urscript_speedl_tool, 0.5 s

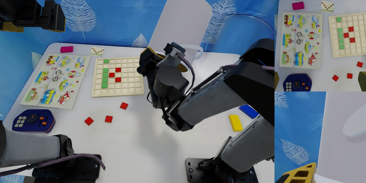R 37 368 401, -14 -7 99, 75 64 15, 8. L -249 247 359, 2 89 45, 100 -1 -4, 94. Camera 554, -1 83 55, 100 1 0

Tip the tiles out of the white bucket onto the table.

speedl(in_tool([-0.005, 0.002, 0.002, 0.01, 0.02, -0.04]), a=5) # right
rq_move(250) # right
speedl(in_tool([0.000, 0.000, 0.000, 0.00, 0.00, 0.00]), a=5) # left
rq_move(0) # left
